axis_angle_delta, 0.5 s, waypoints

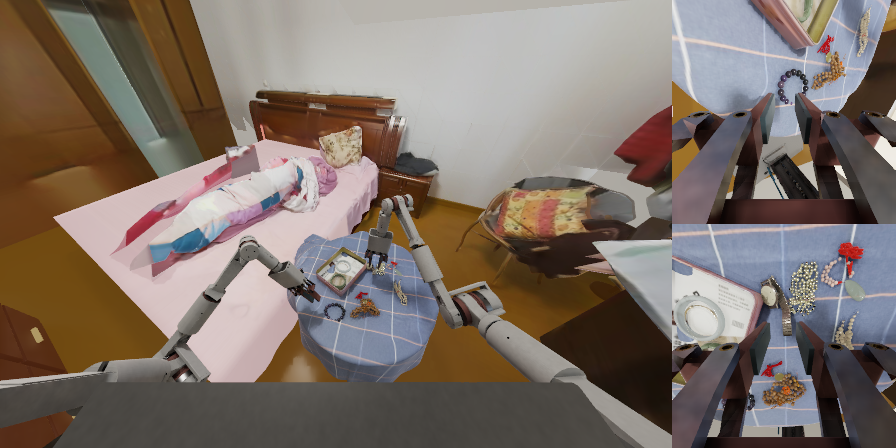R 619 -164 80, 1 0 -100, -28 -96 0, 30. L 462 85 91, -10 -55 -83, -14 -82 56, 23. Base. Camera 113 0 752, 76 0 -65, 0 -100 -1

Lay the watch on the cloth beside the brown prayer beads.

right position: -0.2 -0.6 -4.8; rotation: -0.01 0.04 1.00 2.0; gripper: 2.7
left rotation: -0.90 0.37 0.22 0.3; gripper: 2.3
base: 0.0 0.0 0.1
